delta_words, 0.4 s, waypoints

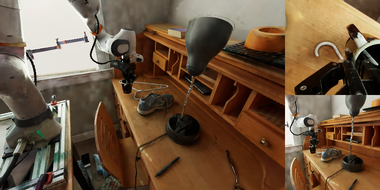R -84 462 793, -1 100 0, -76 0 65, 7. Camera 563, 0 57 82, 100 0 0

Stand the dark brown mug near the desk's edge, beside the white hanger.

R left 45 down 11 away 54 cw 1 close 7
